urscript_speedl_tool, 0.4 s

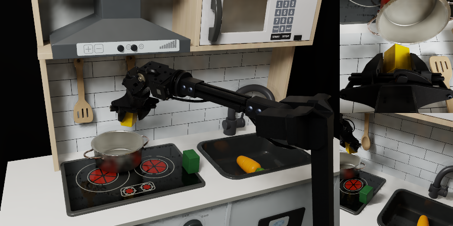R -79 280 641, -29 75 59, -92 -6 -38, 40. Camera 467, 1 39 92, 100 -3 0

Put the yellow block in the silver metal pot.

speedl(in_tool([-0.004, 0.045, 0.021, -0.03, 0.10, -0.08]), a=5)
rq_move(255)
